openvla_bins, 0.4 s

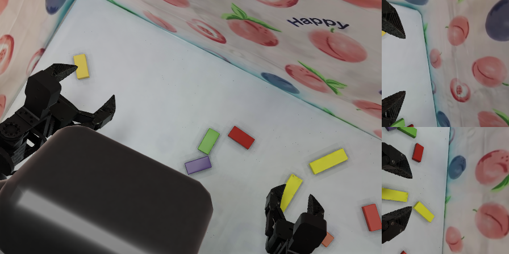R 228 140 1023, 27 -59 77, 93 37 -4, 56. L -186 -100 978, 49 -53 69, 79 61 -9, 95. Camera 1168, 0 -17 -99

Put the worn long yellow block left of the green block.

130 136 158 104 112 145 149 128 128 128 128 128 128 255
